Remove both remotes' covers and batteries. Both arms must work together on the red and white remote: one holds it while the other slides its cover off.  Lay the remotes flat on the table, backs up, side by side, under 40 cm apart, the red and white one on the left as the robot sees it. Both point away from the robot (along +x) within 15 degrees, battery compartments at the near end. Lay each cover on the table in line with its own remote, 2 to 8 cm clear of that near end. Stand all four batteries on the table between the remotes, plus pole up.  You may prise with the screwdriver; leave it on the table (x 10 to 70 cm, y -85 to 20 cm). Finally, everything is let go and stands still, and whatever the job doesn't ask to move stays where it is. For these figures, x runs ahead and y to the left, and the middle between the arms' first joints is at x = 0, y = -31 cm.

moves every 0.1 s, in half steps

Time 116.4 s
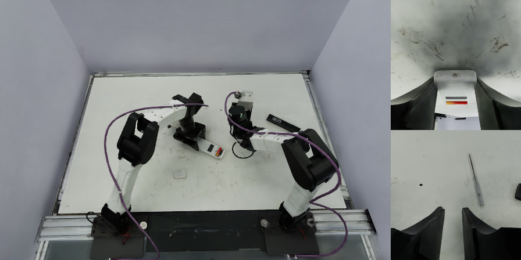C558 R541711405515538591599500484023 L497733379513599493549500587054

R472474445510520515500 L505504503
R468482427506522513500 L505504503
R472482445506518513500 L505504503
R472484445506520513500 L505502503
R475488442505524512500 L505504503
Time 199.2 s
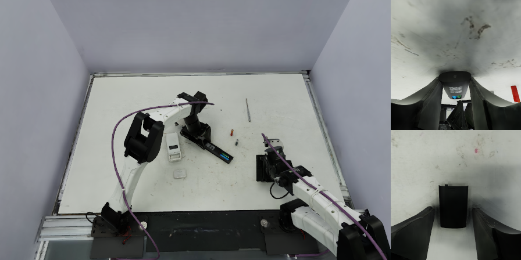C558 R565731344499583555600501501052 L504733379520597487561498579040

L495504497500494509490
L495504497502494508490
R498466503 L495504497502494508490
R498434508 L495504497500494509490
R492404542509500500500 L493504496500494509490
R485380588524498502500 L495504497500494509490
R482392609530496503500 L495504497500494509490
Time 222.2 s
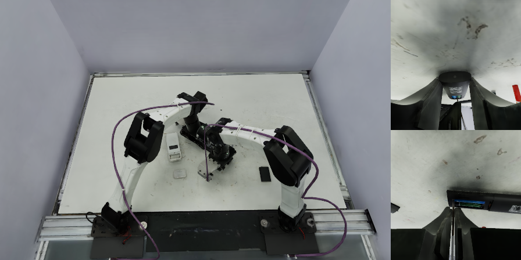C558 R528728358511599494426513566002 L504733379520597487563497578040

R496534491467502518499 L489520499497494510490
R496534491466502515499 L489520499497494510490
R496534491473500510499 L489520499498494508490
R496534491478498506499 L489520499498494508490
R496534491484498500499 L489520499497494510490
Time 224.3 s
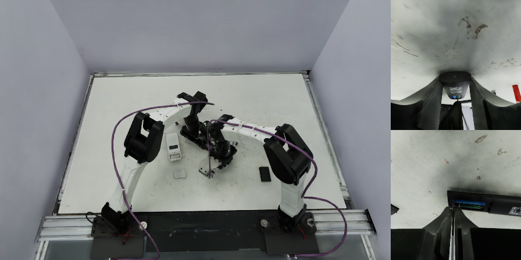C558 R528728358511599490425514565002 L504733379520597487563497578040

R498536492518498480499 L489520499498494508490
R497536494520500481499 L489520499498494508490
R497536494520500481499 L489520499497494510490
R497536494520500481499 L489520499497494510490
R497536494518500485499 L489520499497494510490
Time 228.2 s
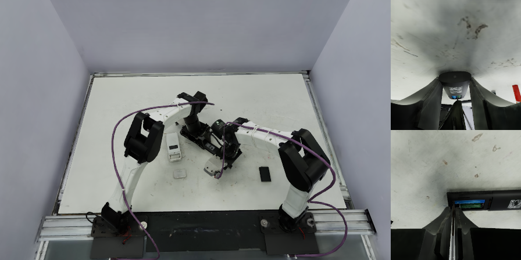C558 R528728358489599493425497566002 L504733379520597487563497578040

R493522489505500515499 L489520499497494510490
R494522490505500515499 L489520499498494508490
R494520490504500516499 L489520499498494508490
R494518490503500515499 L489520499497494510490
R494516487503500515499 L489520499497494510490
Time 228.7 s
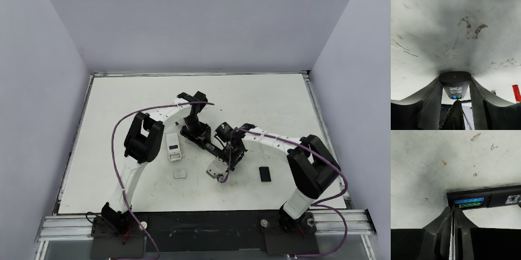C558 R528728358482598500425486565002 L504733379520597487563497578040

R494514487503500515499 L489520499497494510490
R494512487504500516499 L489520499497494510490
R494512487504500516499 L489520499497494510490
R495510488504500516499 L489520499498494508490
R495508488504500516499 L489520499497494510490
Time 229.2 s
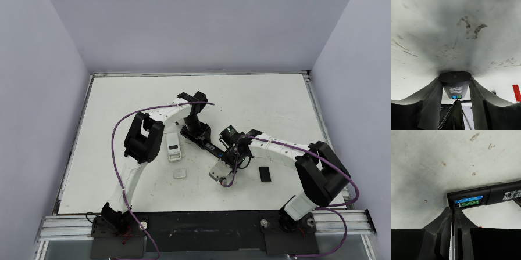C558 R528728357474596507426475563002 L504733379521597487563497577040

R495504488504500516499 L488520498497494510490
R497500489505502515499 L489520499497494510490
R496498491505502515499 L489520499497492510490
R499494493505502515499 L489520499497492510490
R500490496507502516499 L489520499497490510490
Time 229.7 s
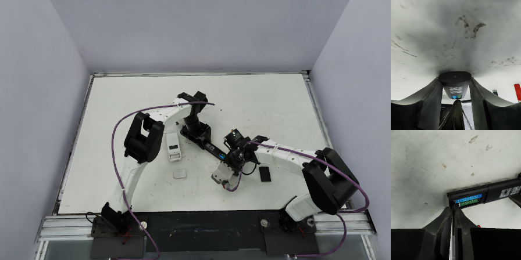C558 R528728356467593513428466560002 L504733379521597487565497576040

R502486497507504516499 L488520500497490510490
R501488498506504513499 L488520500497490510490
R500490500505504507499 L486520501497488510490
R499496502502504504499 L485520503499488511490
R497500505 L485520503499488511490
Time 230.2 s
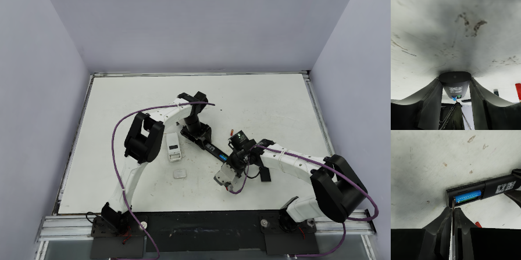C558 R529726355462591515429461559002 L504733378521597486565497576040

R499500506 L485520503497488510490
R499500506 L485520503497488510490
R499500506 L485520503499488511490
R497500505 L485520503499488511490
R500502504 L485520503497488510490
R500502504 L485520503497488510490
R500502504 L485520503499488511490
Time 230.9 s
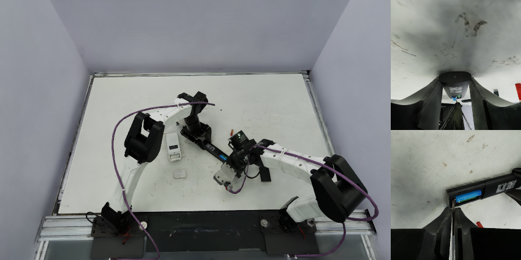C558 R529726355462591515431461561002 L504733378521597486565497576040

R498502503 L485520503499488511490
R498502503 L485520503497488510490
R512486507 L485520503497488510490
R525470509 L485520503497488510490
R532452525502508508499 L485520503499488511490
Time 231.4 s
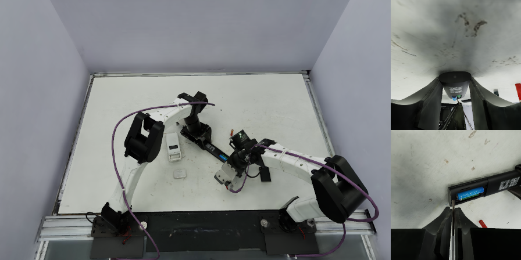C558 R532726355463592515432463563002 L504733378521597486565497576040

R535434540503514515499 L485520503499488511490
R513424562507520527499 L486520504497488510490
R492416578512524535499 L485520503497488510490
R477412588518526540499 L485520503497488510490
R474412594518532545499 L485520503499488511490
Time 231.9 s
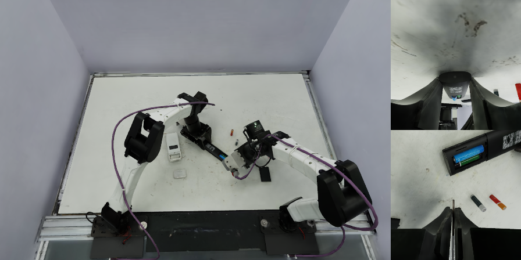C558 R541721362459589519450460577002 L504733378521597486565497576040

R473414600520536546499 L486520504499488511490
R474414607522538547499 L485520503497488510490
R473422611522538547499 L485520503497488510490
R475434612522538547499 L485520503499488511490
R477440613522538547499 L485520503499488511490
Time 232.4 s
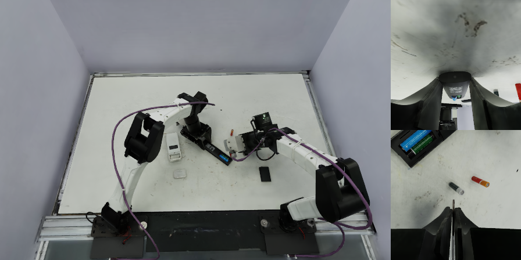C558 R542718374451580533481453586002 L504733378521597486565497576040

R478438616524538546499 L485520503497488510490
R478436616524540546499 L485520503497488510490
R480438615524540546499 L485520503499488511490
R482438616525540544499 L485520503499488511490
R487436617525540544499 L485520503497488510490
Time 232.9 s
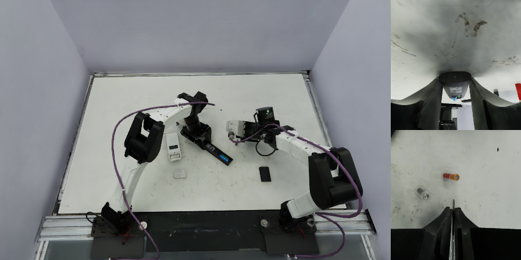C558 R543718387448570549515451586002 L504733378521597486565497576040

R488434618528542544499 L485520503497488510490
R492432620528542544499 L485520503499488511490
R494428623529544542499 L485520503499488511490
R500426625530546540499 L485520503497488510490
R502420630531548538499 L485520503497488510490
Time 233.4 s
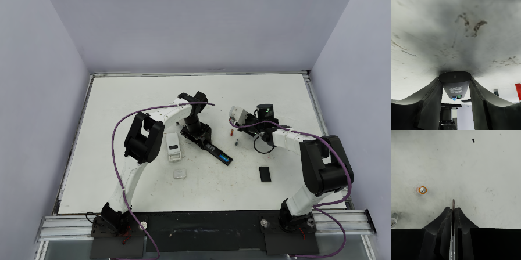C558 R544720398451561562547458578002 L504733378521597486565497576040

R503414633534548538499 L485520503499488511490
R504412634536550539499 L485520503499488511490
R506412630536550539499 L485520503497488510490
R509412629533550539499 L485520503497488510490
R510412628533550539499 L485520503499488511490
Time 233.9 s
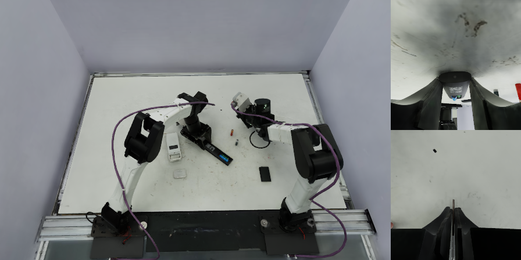C558 R546720412462552576574468559002 L504733378521597486565497576040

R512414629534550538499 L485520503499488511490
R512420624534552538499 L485520503497488510490
R513432623534552538499 L485520503497488510490
R514440621534552538499 L485520503499488511490
R517444620534552538499 L485520503499488511490
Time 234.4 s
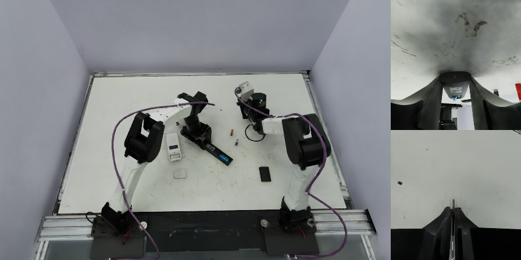C558 R549723426478546586592482534002 L504733378521597486565497576040

R517444620534552538499 L485520503499488511490
R515442619534552538499 L485520503497488510490
R513440618534552538499 L485520503497488510490
R508432594533538528499 L485520503497488510490
R503426571533524519499 L485520503499488511490
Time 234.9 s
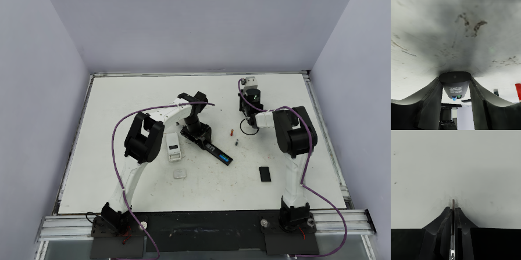C558 R552728438495542590600497507002 L504733378521597486565497576040

R498422552531514511499 L485520503499488511490
R493434549531508506499 L485520503497488510490
R491452548529506505499 L485520503497488510490
R491464548529504505499 L485520503499488511490
R490470545528502504499 L485520503499488511490
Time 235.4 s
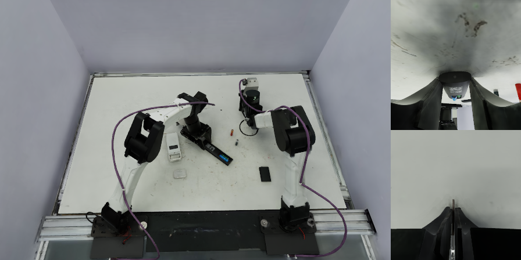C558 R553730440498540592600500502002 L504733378521597486565497576040

R490466542527502501499 L485520503497488510490
R491468536522502501499 L485520503499488511490
R493472533521502500499 L485520503499488511490
R492480530518502501499 L486520504497488510490
R493486528516502500499 L485520503497488510490
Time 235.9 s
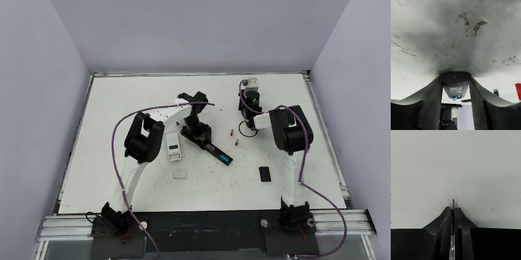C558 R552730442498535594600501502002 L504733378521597486565497576040

R492490526514500499499 L485520503499488511490
R493498524513500498499 L485520503499488511490
R493498521510500499499 L485520503497488510490
R494498519508500498499 L485520503497488510490
R495498518506500497499 L485520503499488511490
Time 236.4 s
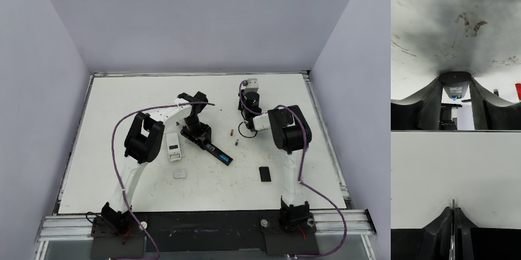C558 R552730443498531595600502502002 L504733378521597486565497576040

R494498515 L485520503499488511490
R494498515 L485520503499488511490
R494498515 L485520503497488510490
R495498513 L485520503497488510490
R494498510 L486520504499488511490
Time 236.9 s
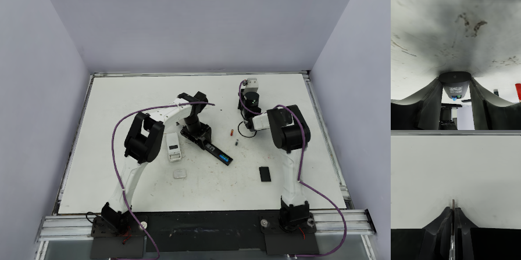C558 R552730444498529596600502501002 L504733378521597486565497576040

R495498504 L485520503499488511490
R496498502 L485520503499488511490
R496500500 L485520503497488510490
R496498500 L485520503497488510490
L485520503499488511490
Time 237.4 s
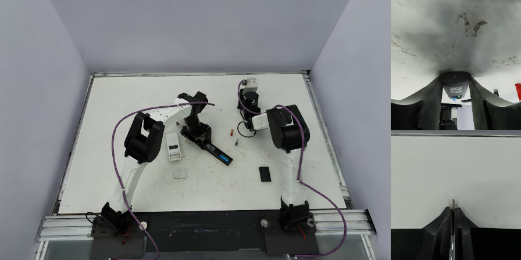C558 R552730445499529596600500501002 L504733378521597486565497576040

L485520503499488511490
L485520503497488510490
L486520504497488510490
L485520503499488511490
L485520503499488511490
R497500501499500502523 L486520504499488511490
R497500501499500502523 L485520503497488510490
R498500499499500502519 L485520503499488511490
R507500499 L486520501497488510490
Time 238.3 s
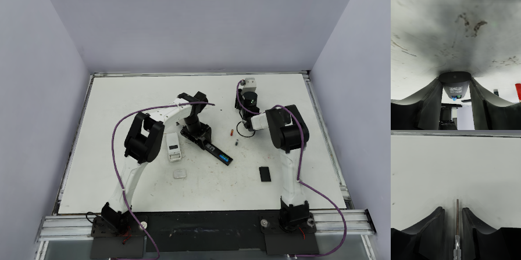C558 R551730445498529596600500502024 L504733378521597486565497576040

R509500500 L485520503499488511490
R509500500 L485520503497488510490
R509500500 L485520503499488511490
R507470499 L486520504499488511490
R507440499 L486520504499488511490
R505412491500498500500 L485520503497488510490
R502382485 L485520503497488510490
R493374464506490501500 L485520503499488511490
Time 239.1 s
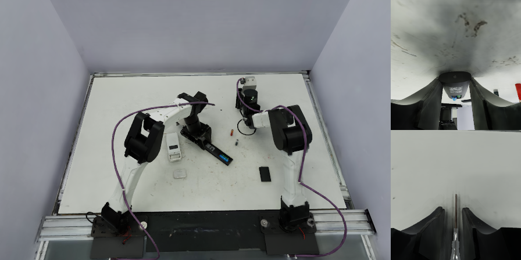C558 R551727442498536593600498502024 L504733378521597486565497576040

R482372446512482502500 L485520503499488511490
R478388430512478502500 L485520503499488511490
R469412420511472501500 L485520503497488510490
R461424418511470501500 L485520503497488510490
R457430418513468501500 L485520503499488511490
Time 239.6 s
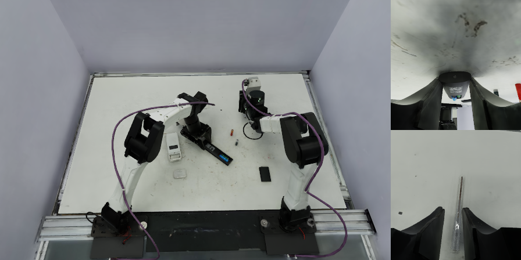C558 R550718428488540591599500513024 L504733378521597486565497576040

R451432417515466502500 L486520504499488511490
R449432416515464502500 L485520503499488511490
R451434417517464503500 L485520503499488511490
R452434418518464501500 L485520503497488510490
R452438415518464501500 L485520503497488510490
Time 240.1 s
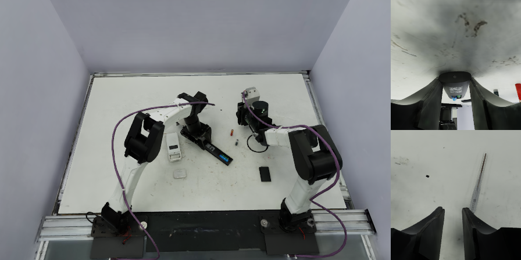C558 R544716410473542586595501530024 L504733378521597486565497576040

R452444415517466503500 L485520503499488511490
R452448415515466502500 L485520503499488511490
R453452413515464502500 L485520503497488510490
R455454413515464502500 L485520503499488511490
R456458411514464503500 L485520503499488511490
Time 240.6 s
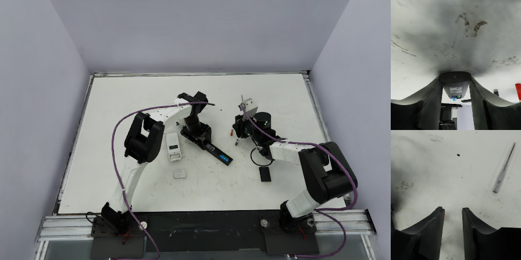C558 R538714393458543580589501546024 L504733378521597486565497576040

R456460408512466502500 L485520503499488511490
R455464410512466502500 L485520503499488511490
R456470408511466501500 L485520503499488511490
R460478408511466501500 L485520503497488510490
R463486408509466500500 L485520503499488511490
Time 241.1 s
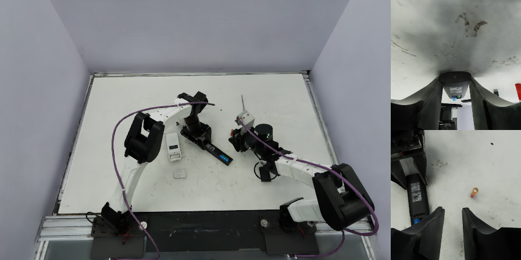C558 R532713376445543571579502561024 L504733378521597486565497576040

R462490405508466502493 L485520503499488511490
R463492412508468502493 L485520503497488510490
R467492421510470503495 L485520503499488511490
R472492436510474503500 L485520503499488511490
R482488460510482503500 L485520503499488511490
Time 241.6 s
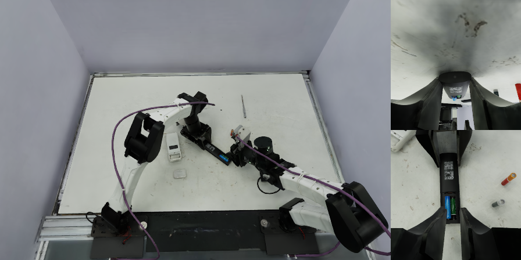C558 R527715361435545561569503572017 L504733378521597486565497576040

R484484479511488504500 L485520503497488510490
R489494491511492504500 L485520503497488510490
R490504494513492505500 L485520503499488511490
R489510496513492505500 L485520503499488511490
R486498501515492506500 L485520503499488511490
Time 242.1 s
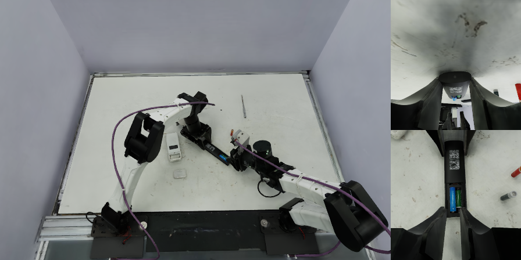C558 R527720358435549558568504573017 L504733378521597486565497576040

R484486507518492508500 L485520503499488511490
R482478511521492512500 L486520504499488511490
R482484508519492511500 L485520503499488511490
R485490505517494510500 L485520503497488510490
R486486508518494508500 L485520503499488511490
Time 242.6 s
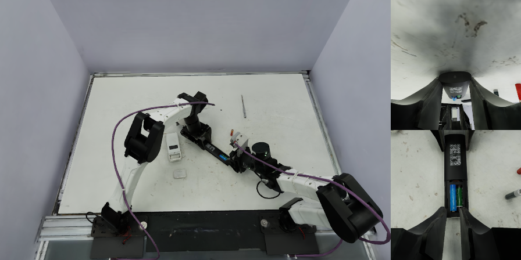C558 R527724358434549557568504574017 L504733378521597486565497576040

R486480508520494509500 L485520503499488511490
R485474510520494509500 L485520503497488510490
R486470508520494509500 L485520503497488510490
R486470508520494509500 L485520503499488511490
R487470506518494508500 L485520503499488511490
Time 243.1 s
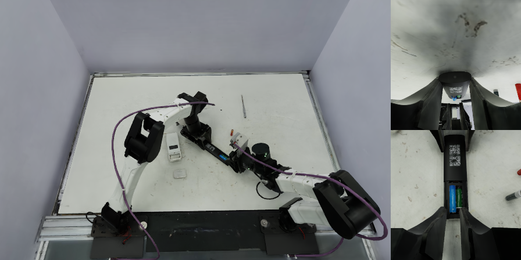C558 R527724359434547558567503574017 L504733378521597486565497576040

R488472505517494507500 L485520503499488511490
R488474505515494506500 L485520503499488511490
R488474505514496508500 L485520503497488510490
R490476506510496506500 L485520503499488511490
R493482505509498505500 L486520504499488511490
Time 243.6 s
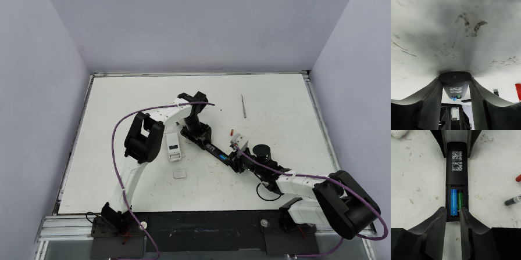C558 R526722359431543559566501576017 L504733378521597486565497576040

R495486504 L485520503499488511490
R498494503 L485520503499488511490
L487520502497488510490
L485520503497488510490
R503504499 L485520503499488511490
R503504499 L485520503499488511490
R503504499 L485520503497488510490
R501504498 L485520503497488510490
R501504498 L485520503499488511490
R501504498 L485520503499488511490
L485520503499488511490
R501504498 L485520503499488511490
R500510500 L485520503499488511490
R499514502 L485520503499488511490
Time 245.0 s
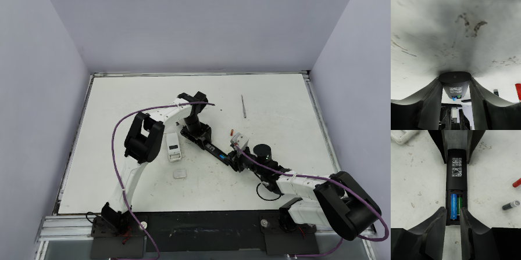C558 R525721359431540560565500576017 L504733378521597486565497576040

R498518503 L485520503499488511490
R497522505 L485520503499488511490
R494520506 L485520503499488511490
R493514508 L485520503497488510490
R495506509 L485520503497488510490
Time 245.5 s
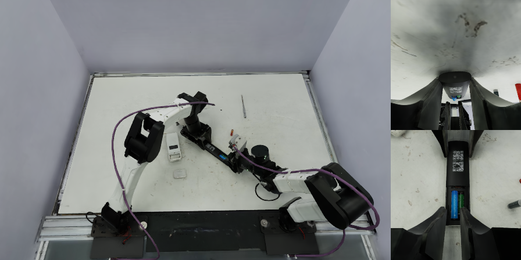C558 R524725359431542558565501576017 L504733378521597486565497576040

R498498508 L486520504499488511490
R499496506 L486520501499488511490
R500498504 L485520503499488511490
R500500504 L485520503499488511490
R501502503 L485520503499488511490
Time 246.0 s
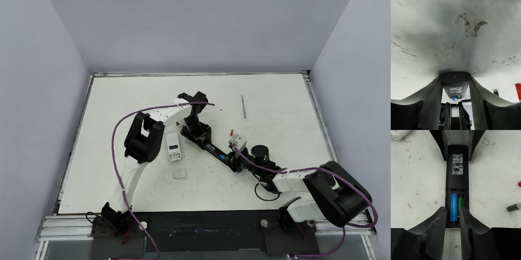C558 R524724360430541559565500576017 L504733378521597486565497576040

R501502503 L485520503499488511490
L485520503499488511490
L485520503499488511490
L485520503499488511490
L485520503499488511490
L485520503499488511490
L485520503499488511490
R500504500 L485520503499488511490
R500508500 L485520503499488511490
R500512500 L485520503499488511490
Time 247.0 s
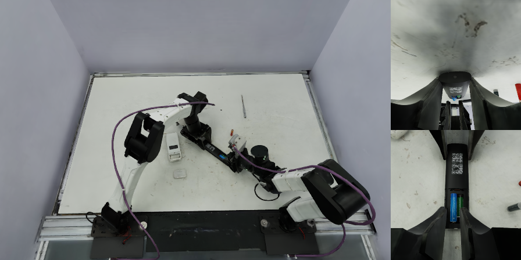C558 R524726360431541559565500576017 L504733378521597486565497576040

R500512500 L485520503499488511490
R500510500 L485520503499488511490
R499506502 L485520503497488510490
R500506500 L485520503499488511490
R501506498 L486520504499488511490
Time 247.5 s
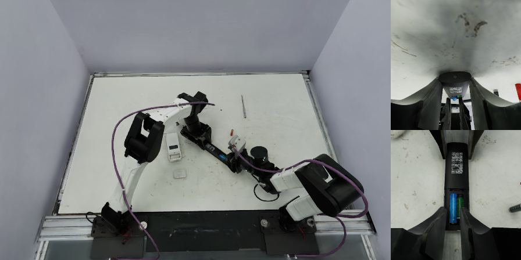C558 R524727361430540560565500576017 L504733378521597486565497576040

R502506497 L485520503499488511490
R503506495 L485520503499488511490
R503506495 L486520504499488511490
R502506497 L485520503499488511490
R502506497 L485520503499488511490
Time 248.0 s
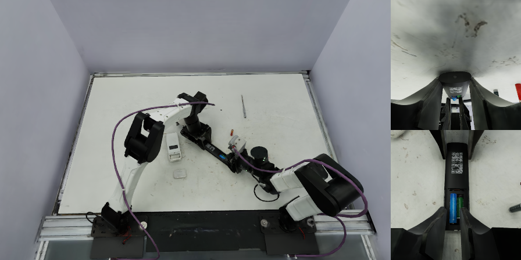C558 R524727361430539560565500576017 L504733378521597486565497576040

R502506497 L485520503499488511490
R502506497 L485520503499488511490
R502506497 L485520503499488511490
R502506497 L485520503499488511490
R502506497 L485520503499488511490
R502506497 L485520503499488511490
R502506497497500498495 L485520503499488511490
R502506497497500498495 L485520503499488511490
R502506497497500498492 L486520504499488511490
R502506497496500500494 L485520503499488511490
R502506497496500500495 L485520503497488510490
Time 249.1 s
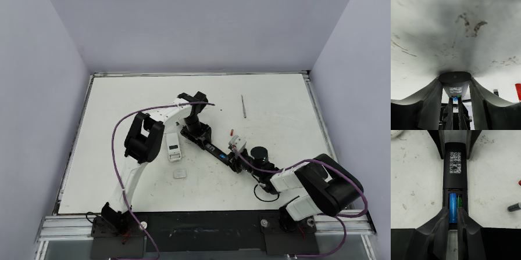C558 R524727361431539561566499575009 L504733378521597486565497576040

R500504496496500500495 L485520503499488511490
R500504496496500500495 L486520504499488511490
R502504497496500500495 L485520503499488511490
R502504497496500500505 L485520503499488511490
R502504497 L485520503499488511490
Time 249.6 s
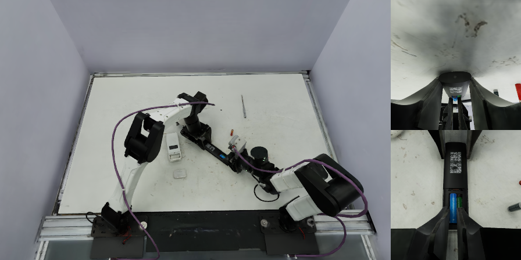C558 R524727361431540560566499575009 L504733378521597486565497576040

R502504497 L485520503499488511490
R502504497 L485520503499488511490
R501504498 L485520503499488511490
R502504501 L485520503497488510490
R502504501 L485520503499488511490
R502504501 L485520503499488511490
R502504501 L485520503499488511490
R502504501 L485520503497488510490
R502504501 L485520503499488511490
R503504499 L485520503499488511490
